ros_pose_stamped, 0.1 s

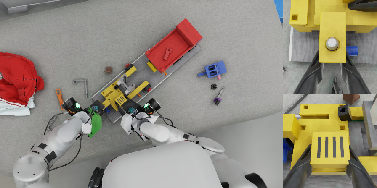R 282 49 50, 76 43 -49, 47 -88 -4, 30. L 272 117 44, 33 -56 -76, -88 -48 -2, 19. Camera 204 9 1023, 9 -3 -100, -22 -97 1
right_pose: {position: {x: 0.2815, y: 0.0489, z: 0.0496}, orientation: {x: -0.840, y: -0.197, z: -0.485, w: 0.140}}
right_gripper: {position: 0.0299}
left_pose: {position: {x: 0.2723, y: 0.1173, z: 0.0442}, orientation: {x: 0.804, y: -0.482, z: 0.305, w: 0.168}}
left_gripper: {position: 0.0187}

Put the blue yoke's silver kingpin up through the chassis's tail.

right_pose: {position: {x: 0.2817, y: 0.0489, z: 0.0487}, orientation: {x: -0.842, y: -0.197, z: -0.485, w: 0.134}}
right_gripper: {position: 0.0000}
left_pose: {position: {x: 0.2733, y: 0.1173, z: 0.0423}, orientation: {x: 0.803, y: -0.480, z: 0.310, w: 0.170}}
left_gripper: {position: 0.0000}
